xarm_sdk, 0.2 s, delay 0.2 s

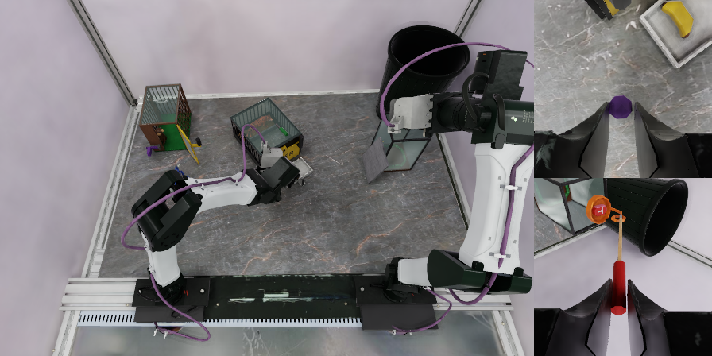R 303 -351 408, 72 12 -68, 69 4 73, 14. L 299 37 47, 64 1 -77, -8 -99 -7, 22. Camera -176 1 949, 50 4 -86, 0 -100 -4
right.set_servo_cartesian([303.2, -350.7, 407.7, 133.3, -3.1, 96.9])
right.set_gripper_position(137)
left.set_servo_cartesian([299.2, 37.1, 47.1, -174.8, -39.2, -7.7])
left.set_gripper_position(227)

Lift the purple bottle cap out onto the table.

right.set_servo_cartesian([303.3, -350.8, 407.6, 133.3, -3.1, 96.9])
right.set_gripper_position(0)
left.set_servo_cartesian([307.2, 37.5, 37.4, -180.0, -43.6, -6.6])
left.set_gripper_position(0)
